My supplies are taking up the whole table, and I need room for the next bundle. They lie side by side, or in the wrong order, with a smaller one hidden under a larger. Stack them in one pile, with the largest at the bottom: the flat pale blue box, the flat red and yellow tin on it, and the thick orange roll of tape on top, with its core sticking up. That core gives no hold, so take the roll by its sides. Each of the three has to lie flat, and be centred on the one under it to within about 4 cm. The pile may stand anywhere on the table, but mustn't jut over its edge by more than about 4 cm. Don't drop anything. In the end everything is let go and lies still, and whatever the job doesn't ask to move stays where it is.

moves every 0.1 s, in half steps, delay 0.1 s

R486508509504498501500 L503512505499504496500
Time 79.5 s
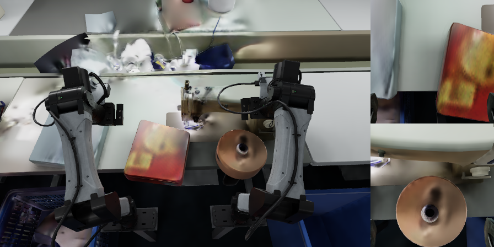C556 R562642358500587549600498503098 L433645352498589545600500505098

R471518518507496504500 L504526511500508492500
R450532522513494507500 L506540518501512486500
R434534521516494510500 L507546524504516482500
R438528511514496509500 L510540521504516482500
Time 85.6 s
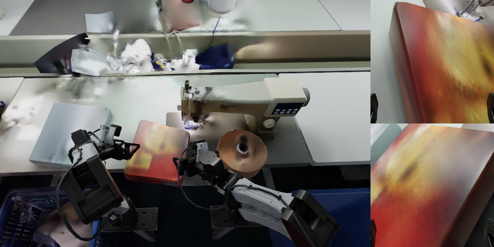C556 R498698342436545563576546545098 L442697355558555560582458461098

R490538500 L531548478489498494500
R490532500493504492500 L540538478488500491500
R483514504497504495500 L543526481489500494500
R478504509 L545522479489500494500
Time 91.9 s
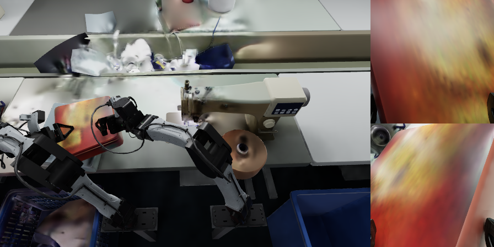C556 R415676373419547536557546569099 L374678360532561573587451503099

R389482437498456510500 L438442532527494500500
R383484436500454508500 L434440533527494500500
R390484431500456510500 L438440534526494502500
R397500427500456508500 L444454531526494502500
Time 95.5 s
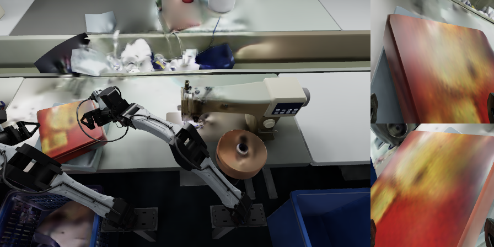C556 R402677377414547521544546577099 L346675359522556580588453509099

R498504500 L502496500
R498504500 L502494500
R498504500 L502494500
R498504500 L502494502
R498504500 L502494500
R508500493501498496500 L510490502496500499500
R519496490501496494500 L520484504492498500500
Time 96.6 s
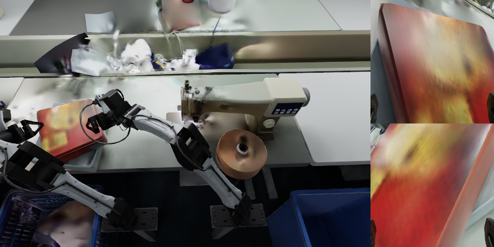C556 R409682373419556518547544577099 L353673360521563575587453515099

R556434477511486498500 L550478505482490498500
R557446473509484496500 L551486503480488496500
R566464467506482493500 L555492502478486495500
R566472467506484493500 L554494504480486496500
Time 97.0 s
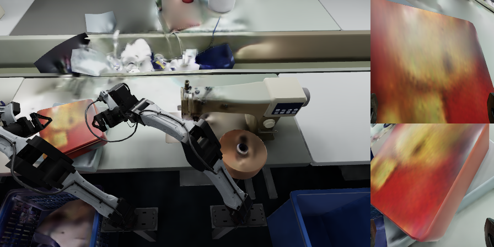C556 R419675370421560515545539580099 L362670361519569570586454523099

R570458470509484496500 L562486505482486498500
R575454465509484496500 L565488504482484498500
R577456463509482496500 L567492502482482496500
R579456464509482498500 L569494503484482499500
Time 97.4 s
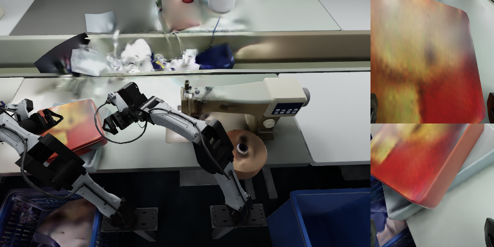C556 R432670365424564512542535584099 L375669362515575564584456531099

R581462464509482498500 L569496501484482499500
R584466461509482498500 L573498501484482499500
R557472471506486499500 L547498500488486499500
R557472471506486499500 L547500498490486500500
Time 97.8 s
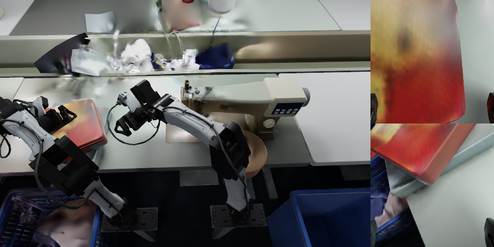C556 R443666362425566510539531587099 L386668363512579561583458537099

R566478467506486499500 L553504499492486500500
R582478462507486497500 L571506501492486500500
R562472470508488502500 L553498501494488501500
R560472470507486504500 L551500499496486501500
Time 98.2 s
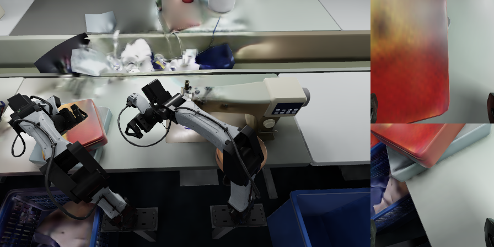C556 R455663358427568509536527589099 L397668364509580559582460541099

R568482468506486501500 L555506500496488501500
R583486467504488499500 L574508500496488501500
R561482472506488501500 L551502499498490502500
R561480472505490503500 L551504499498490500500
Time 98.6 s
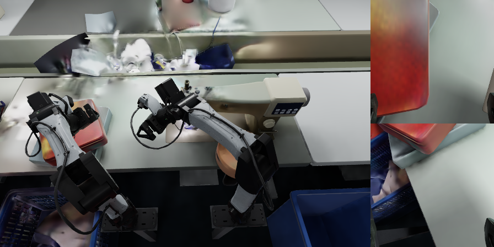C556 R466661355428569509535525590099 L407668364508580559582461542099

R568488470506490501500 L555508500500490500500
R583490467504492501500 L574512500500492500500
R561488474505492503500 L552506497500492500500
R558488476505492505500 L551506499502492500500
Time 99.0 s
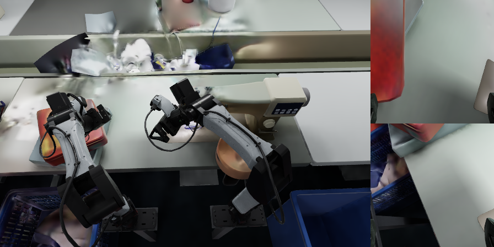C556 R478659352429570510535522591099 L419669365507579561582461541099

R567496474502494502500 L557510500504494501500
R582500473502496502500 L576512498504498499500
R556494477503496505500 L550508496
R554496479503496505500 L547508498502496498500
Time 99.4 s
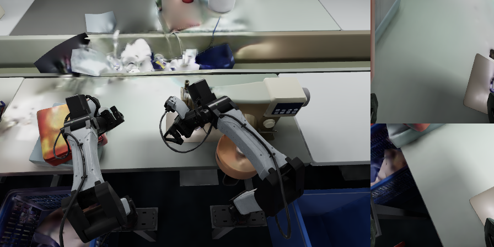C556 R489658351430570513537521590099 L430670365509576564583459537099

R562502479499500504500 L557512500504498499500
R576506480497504503500 L576514498505502497500
R551500482 L547510498
R548502484501500506500 L546510498503498497500
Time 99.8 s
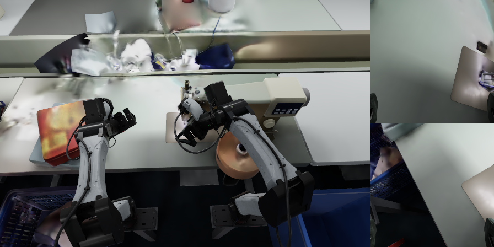C556 R502659349431571516542521588099 L442671365513573567584456532099

R556510486496504507500 L555514500505500497500
R572512487496510507500 L575514496507506495500
R544506487498504508500 L548510496
R542506486500504508500 L546512496503500495500
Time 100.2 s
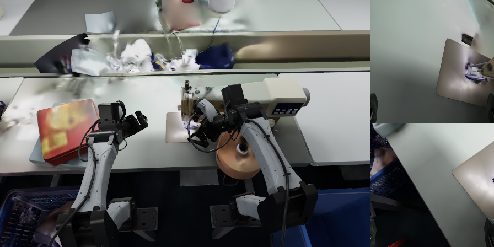C556 R512660349433571520549523584099 L453673364519570569585453524099

R552510487496510509500 L555512500505502495500
R568514488494516509500 L573516495505508495500
R568512490496516511500 L575516494506508493500
R565514492497516514500 L573516493506508493500
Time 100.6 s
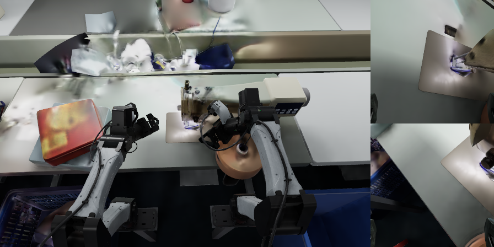C556 R526662349435571526560528575099 L467674364529565570585449513099

R561514491497516514500 L569516492504506493500
R559514490499516514500 L569516492503508495500
R559516492501518516500 L572514491503508495500
R555516493501518516500 L567516492503508495500
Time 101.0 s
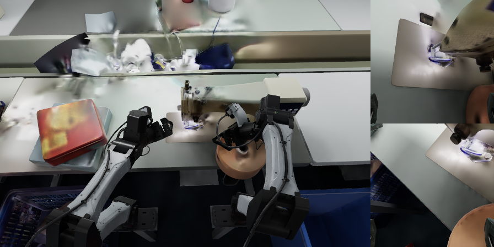C556 R537665349436570533569532565099 L480675362537561570583445503099

R557518494502518519500 L569520492501508494500
R559520494504520521500 L571526493501508496500
R552520495504518521500 L563526493498506498500
R551520493508518522500 L563526491498506498500
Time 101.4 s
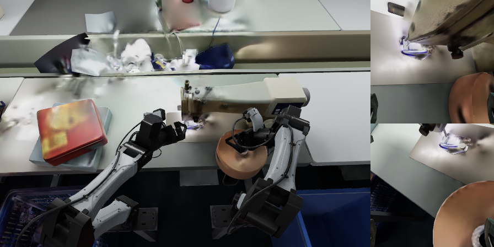C556 R550668348438567542576537553099 L493676360547556568581441492099

R555520493511520525500 L567524494500506498500
R546518494511516523500 L559524494500506500500
R546518494516518522500 L559528494500506500500
R553518493520522523500 L565526493502506498500
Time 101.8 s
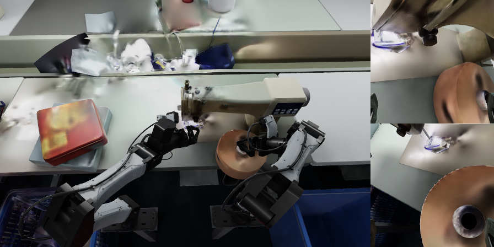C556 R560672346439560552579542544099 L505677358555552566578439484099

R540514494518518520500 L552526495
R541516492522518519500 L553530493498504502500
R545516489529522518500 L558526496500504500500
R534512493523518515500 L545522499
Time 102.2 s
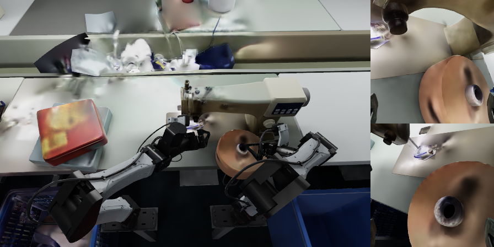C556 R571677343443551565581547535099 L518680356561550562575438477099

R530512494526518514500 L543518501500502500500
R530508494526520514500 L543506507503502497500
R528512492523520515500 L546506506502504498500
R522510494524520513500 L541504509502502498500
